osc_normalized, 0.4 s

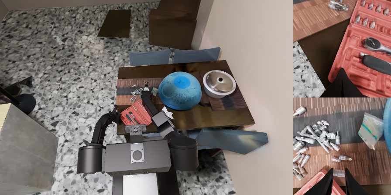R 588 -62 70, 51 0 -86, -11 -99 -7, 19. L 447 154 31, 53 -50 -68, -59 -80 13, 0. Camera -176 -41 1226, 54 -2 -84, -7 -100 -2

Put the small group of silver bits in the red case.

[-0.581, 0.277, -0.074, -0.010, -0.104, 0.272, 0.71, -0.006, 0.000, -0.013, 0.002, 0.018, 0.001, 1.00]
